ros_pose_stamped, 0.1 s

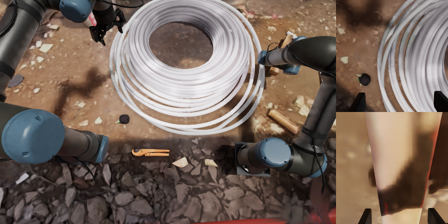R 698 -729 43, 37 -17 -91, 44 90 1, 74. L 412 244 478, 0 1 -100, 74 -67 -1, 88. Camera -168 -13 1194, 35 0 -94, 6 -100 2
right_pose: {position: {x: 0.6976, y: -0.7291, z: 0.0432}, orientation: {x: 0.219, y: 0.953, z: -0.044, w: 0.203}}
right_gripper: {position: 0.0744}
left_pose: {position: {x: 0.4117, y: 0.2436, z: 0.4781}, orientation: {x: -0.913, y: -0.408, z: -0.002, w: 0.004}}
left_gripper: {position: 0.0876}

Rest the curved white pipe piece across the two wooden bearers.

right_pose: {position: {x: 0.6928, y: -0.7283, z: 0.0858}, orientation: {x: 0.219, y: 0.953, z: -0.044, w: 0.202}}
right_gripper: {position: 0.0747}
left_pose: {position: {x: 0.4118, y: 0.2436, z: 0.4782}, orientation: {x: -0.913, y: -0.408, z: -0.002, w: 0.004}}
